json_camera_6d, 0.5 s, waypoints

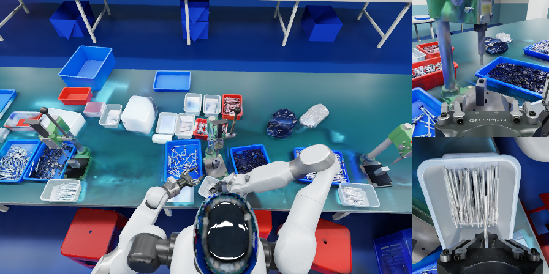R 27 302 1254, -43 30 85, -48 72 -50, 6. L -30 190 1232, 67 -32 67, 69 59 -41, 60. Camera 1273, 1 -57 -82
{"right": {"position": [0.027, 0.302, 1.254], "rotation": [0.760, 0.629, 0.165, -0.484, 0.716, -0.504], "gripper": 0.006}, "left": {"position": [-0.030, 0.190, 1.232], "rotation": [0.267, -0.736, -0.622, 0.694, 0.595, -0.406], "gripper": 0.060}}

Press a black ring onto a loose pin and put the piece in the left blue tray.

{"right": {"position": [0.044, 0.238, 1.199], "rotation": [0.281, 0.958, -0.059, -0.810, 0.204, -0.549], "gripper": 0.000}, "left": {"position": [-0.030, 0.190, 1.232], "rotation": [0.268, -0.736, -0.621, 0.694, 0.594, -0.405], "gripper": 0.060}}
